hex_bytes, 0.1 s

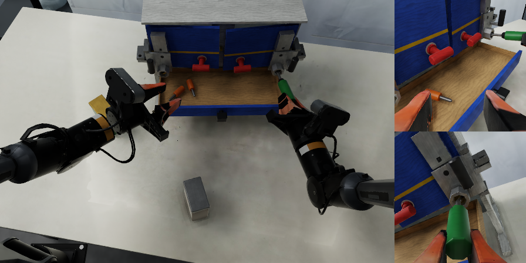R 209 551 378, -16 15 98, 86 51 6, 21. L -59 514 361, 74 25 63, 64 1 -76, 46. Camera 704, 1 88 47, 100 -1 0

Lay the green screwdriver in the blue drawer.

8007FB8028027FE899F1B8008008008008008008A6
